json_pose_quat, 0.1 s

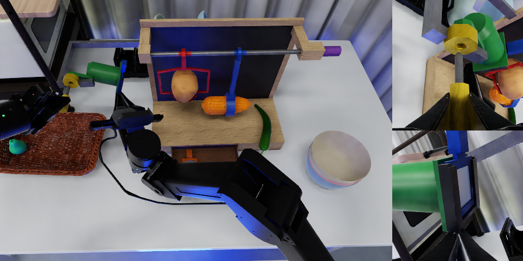R 423 157 206, 91 37 21, 42 -80 -42, 0. L 342 243 274, 73 -46 -49, 3 -70 71, 15. Camera -4 -4 699, 55 -4 -84, -3 -100 3
{"right": {"position": [0.423, 0.157, 0.206], "rotation": [0.312, -0.630, 0.016, -0.711], "gripper": 0.000}, "left": {"position": [0.342, 0.243, 0.274], "rotation": [0.347, 0.848, 0.169, 0.364], "gripper": 0.015}}

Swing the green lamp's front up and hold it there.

{"right": {"position": [0.423, 0.157, 0.204], "rotation": [0.309, -0.632, 0.015, -0.710]}, "left": {"position": [0.340, 0.242, 0.273], "rotation": [0.351, 0.848, 0.167, 0.359], "gripper": 0.000}}
